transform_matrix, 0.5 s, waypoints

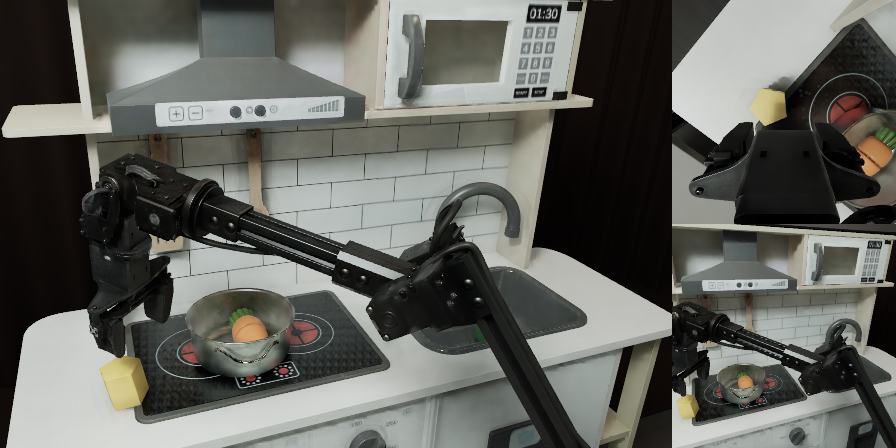R 328 301 147, 19 2 -98, 64 -76 11, 50. Camera -196 334 456, 84 -39 -37, -41 -91 3
matrix: 0.744 0.641 0.189 0.328 0.649 -0.760 0.022 0.301 0.158 0.106 -0.982 0.147; gripper: 0.050

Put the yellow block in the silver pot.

matrix: 0.696 0.695 0.182 0.324 0.701 -0.712 0.041 0.317 0.158 0.100 -0.982 0.128
